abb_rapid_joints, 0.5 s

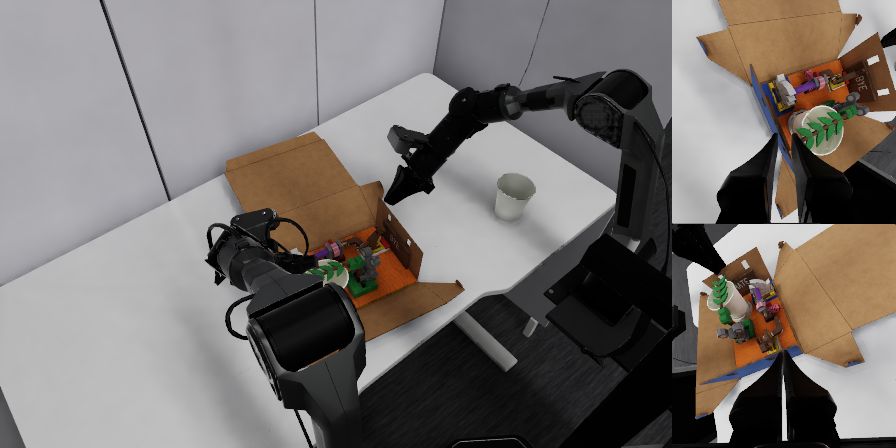R joints 8 112 -69 55 52 -82, 374 -110 101, 12 70 -71, 83 -46 -31, 0. L joints -9 100 -60 -35 45 45, 344 160 102, 18 -43 -88, -55 -79 28, 15. Camera -128 424 879, 51 -40 -76, -62 -79 0
T_ROB_R: MoveAbsJ [8.1,111.6,-68.7,54.6,52.2,-82.3], vmax, fine, tool0;
T_ROB_R: g_MoveTo 0.0;
T_ROB_L: MoveAbsJ [-8.7,100.0,-60.4,-34.8,45.4,45.2], vmax, fine, tool0;
T_ROB_L: g_MoveTo 15.4;

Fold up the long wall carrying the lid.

T_ROB_R: MoveAbsJ [-1.0,130.7,-88.9,64.9,56.7,-92.8], vmax, fine, tool0;
T_ROB_L: MoveAbsJ [-22.7,105.8,-78.8,2.6,57.7,-13.1], vmax, fine, tool0;
T_ROB_L: g_MoveTo 16.0;
